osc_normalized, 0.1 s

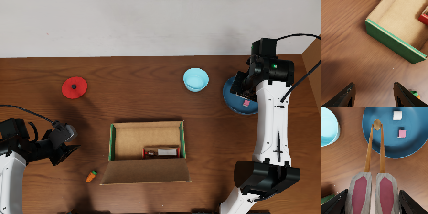R 421 -332 251, 29 -12 -95, -42 -91 -1, 50. L 273 261 161, 38 -52 -76, -80 -59 1, 39. Camera 78 -32 896, 41 -2 -91, -2 -100 1

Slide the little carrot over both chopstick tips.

[0.008, 0.012, 0.008, -0.001, -0.005, 0.018, -0.02, 0.000, 0.000, 0.000, 0.000, 0.000, 0.000, 0.14]
